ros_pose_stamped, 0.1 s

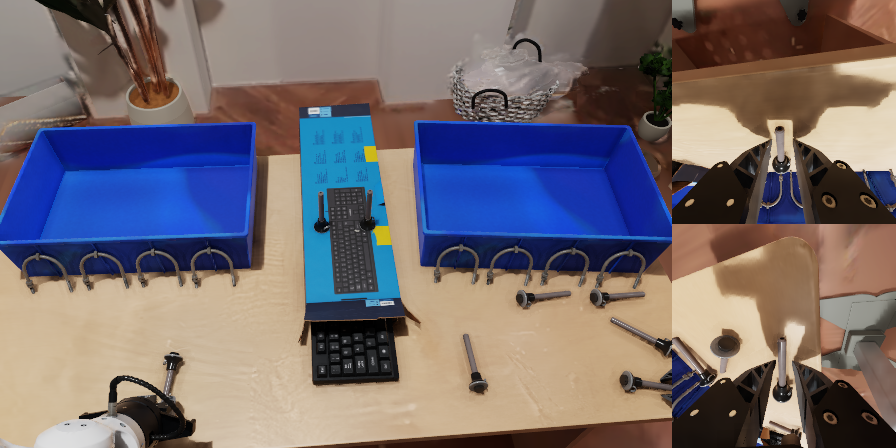R 391 -495 17, 27 37 -89, -96 15 -23, 23. L 374 250 14, 62 -4 -79, 6 100 0, 22. Camera 81 -5 796, 62 0 -78, 0 -100 0
right_pose: {position: {x: 0.3912, y: -0.4950, z: 0.0174}, orientation: {x: -0.650, y: 0.722, z: 0.047, w: 0.231}}
right_gripper: {position: 0.0229}
left_pose: {position: {x: 0.3741, y: 0.2500, z: 0.0136}, orientation: {x: 0.028, y: 0.944, z: -0.012, w: 0.328}}
left_gripper: {position: 0.0221}

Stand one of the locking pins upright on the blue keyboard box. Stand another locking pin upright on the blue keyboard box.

right_pose: {position: {x: 0.3921, y: -0.4951, z: 0.0161}, orientation: {x: -0.650, y: 0.721, z: 0.045, w: 0.234}}
right_gripper: {position: 0.0000}
left_pose: {position: {x: 0.3752, y: 0.2501, z: 0.0115}, orientation: {x: 0.028, y: 0.944, z: -0.013, w: 0.328}}
left_gripper: {position: 0.0000}
